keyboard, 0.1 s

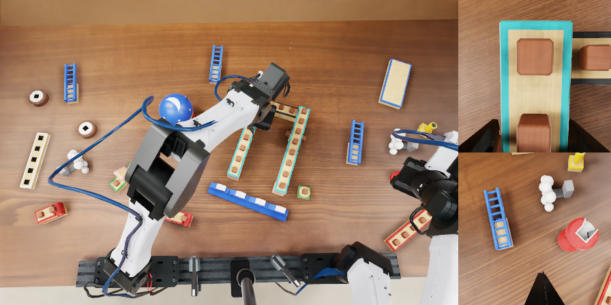R 390 587 148, 26 82 51, 89 -1 -45, 0. L 75 746 348, 9 94 32, 94 2 -33, 47. Camera 780, 0 95 30, 100 0 0

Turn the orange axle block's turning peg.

-
